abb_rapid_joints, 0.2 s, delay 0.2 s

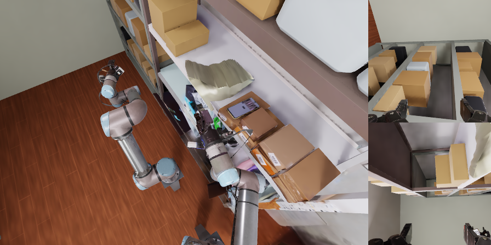R joints 133 -93 101 -191 -54 -83, 222 322 764, 18 98 5, -6 7 -100, 77. L joints 175 -52 87 -204 -111 95, 38 1125 430, 45 87 -19, 8 17 98, 78. Camera -21 34 1403, 23 37 -90, 85 -52 0
T_ROB_R: MoveAbsJ [132.9,-93.3,100.8,-191.1,-53.8,-83.4], vmax, fine, tool0;
T_ROB_R: g_MoveTo 77.1;
T_ROB_L: MoveAbsJ [175.3,-51.5,87.1,-203.9,-111.5,94.9], vmax, fine, tool0;
T_ROB_L: g_MoveTo 78.4;

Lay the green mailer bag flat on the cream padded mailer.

T_ROB_R: g_MoveTo 76.3;
T_ROB_L: MoveAbsJ [184.1,-40.1,76.3,-201.7,-112.3,95.3], vmax, fine, tool0;
T_ROB_L: g_MoveTo 79.3;
